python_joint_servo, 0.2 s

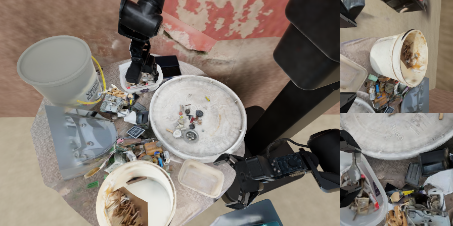R joints -73 -45 106 -88 -56 63 20, 409 -304 109, -5 -3 -100, 83 -55 -3, 63. L joints 35 12 0 -137 11 46 -2, 350 210 179, 79 -17 -59, -18 -98 4, 107. Camera 518 268 780, -18 -48 -86, -94 35 0
right.servo_j([-1.281, -0.792, 1.846, -1.533, -0.978, 1.094, 0.341])
right.gripper.move(0.063)
left.servo_j([0.607, 0.214, 0.008, -2.385, 0.194, 0.808, -0.038])
left.gripper.move(0.107)

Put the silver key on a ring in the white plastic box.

right.servo_j([-1.314, -0.829, 1.939, -1.490, -0.857, 0.982, 0.482])
right.gripper.move(0.052)
